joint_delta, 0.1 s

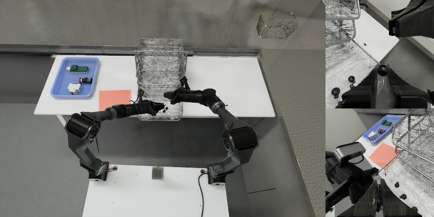R joints 15 91 -58 83 51 -80, 331 -35 222, 29 87 -39, 77 -46 -45, 2. L joints -25 100 -43 62 -52 -69, 302 -11 159, 32 -91 -28, -73 -42 54, 14. Camera -161 -27 978, 48 1 -88, 3 -100 0

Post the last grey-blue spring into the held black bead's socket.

R503520534563521451498 L507507479499453485486
